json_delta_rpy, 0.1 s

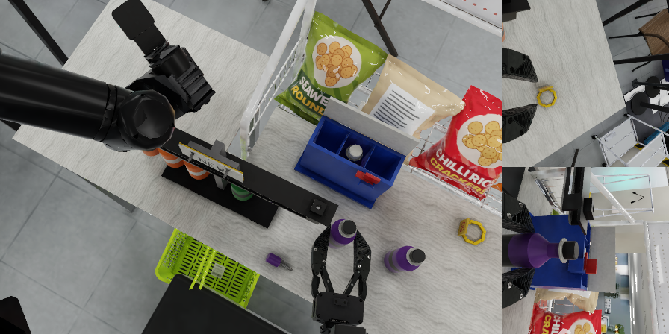R 386 -71 114, 94 33 -13, 33 -94 0, 46. L 500 362 171, 31 47 -83, 90 -43 10, 33. Camera 208 27 975, 23 12 -96, 46 -89 0

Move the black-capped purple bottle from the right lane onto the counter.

{"right": {"position": {"x": -12.9, "y": -22.6, "z": 4.9}, "rotation": {"roll": -0.5, "pitch": -0.2, "yaw": -3.4}, "grip": 0.37}, "left": {"grip": 0.34}}
